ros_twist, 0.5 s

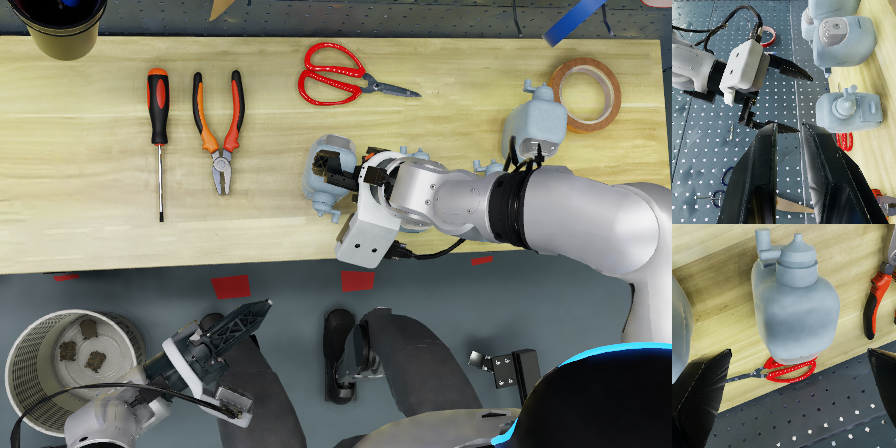R 282 47 118, 25 22 -94, 20 94 27, 79. L 131 147 143, 59 -80 0, 0 0 -100, 14. Camera 148 202 876, 10 -18 -98, 0 -98 18

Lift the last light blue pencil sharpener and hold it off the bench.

right_twist: {linear: {x: 0.013, y: 0.015, z: -0.054}, angular: {x: 0.00, y: 0.00, z: 0.01}}
right_gripper: {position: 0.081}
left_twist: {linear: {x: 0.000, y: 0.000, z: 0.000}, angular: {x: 0.00, y: 0.00, z: 0.00}}
left_gripper: {position: 0.015}
